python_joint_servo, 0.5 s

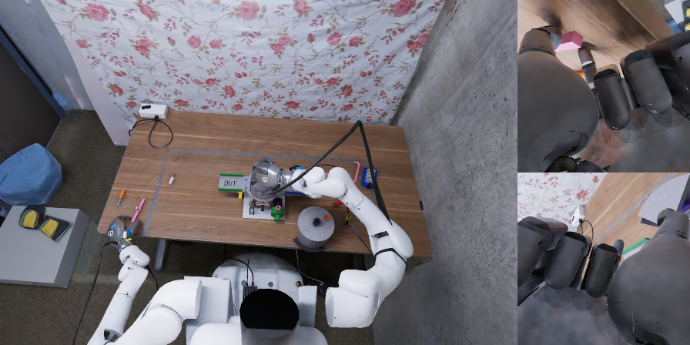R joints -16 -47 -35 -128 -87 58 15, 524 3 257, 87 1 -49, 0 -100 -3, 53, tips -65 -133 230, -62 -197 232, -21 -142 134, -1 -145 130, 17 -145 120. L joints 101 40 -16 -109 -8 28 35, 373 577 10, 49 -10 -87, 20 98 0, 23, tips -75 150 215, -75 183 215, -35 150 115, -15 151 116, 7 157 113. Camera -93 26 1264, 51 0 -86, 5 -100 2
right.servo_j([-0.272, -0.813, -0.605, -2.230, -1.520, 1.006, 0.263])
right.gripper.move(0.053)
right.move_thumb(-0.065, -0.133, 0.230)
right.move_index(-0.062, -0.197, 0.232)
right.move_middle(-0.021, -0.142, 0.134)
right.move_ring(-0.001, -0.145, 0.130)
right.move_little(0.017, -0.145, 0.120)
left.servo_j([1.759, 0.691, -0.274, -1.899, -0.136, 0.481, 0.612])
left.gripper.move(0.023)
left.move_thumb(-0.075, 0.150, 0.215)
left.move_index(-0.075, 0.183, 0.215)
left.move_middle(-0.035, 0.150, 0.115)
left.move_ring(-0.015, 0.151, 0.116)
left.move_little(0.007, 0.157, 0.113)

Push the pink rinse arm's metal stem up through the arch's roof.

right.gripper.move(0.056)
left.servo_j([1.746, 0.695, -0.262, -1.889, -0.133, 0.483, 0.615])
left.gripper.move(0.000)
left.move_thumb(-0.071, 0.157, 0.213)
left.move_index(-0.072, 0.177, 0.213)
